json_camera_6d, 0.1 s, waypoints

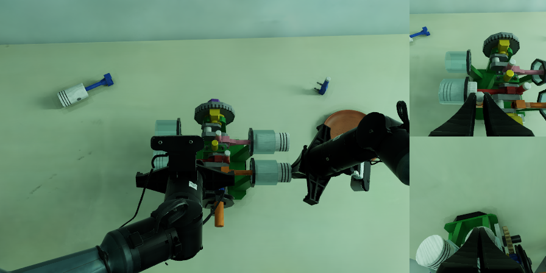R 184 74 780, -43 34 84, -29 82 -48, 0. L -33 47 709, -1 -33 94, 100 -1 0, 10. Camera 855, -1 -44 -90
{"right": {"position": [0.184, 0.074, 0.780], "rotation": [0.855, 0.453, 0.252, -0.295, 0.825, -0.482], "gripper": 0.000}, "left": {"position": [-0.033, 0.047, 0.709], "rotation": [-0.007, -0.943, -0.333, 1.000, -0.009, 0.004], "gripper": 0.010}}

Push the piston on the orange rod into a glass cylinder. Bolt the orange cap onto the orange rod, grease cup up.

{"right": {"position": [0.175, 0.072, 0.781], "rotation": [0.855, 0.451, 0.254, -0.302, 0.833, -0.464], "gripper": 0.000}, "left": {"position": [-0.033, 0.047, 0.708], "rotation": [-0.008, -0.943, -0.332, 1.000, -0.010, 0.006], "gripper": 0.000}}
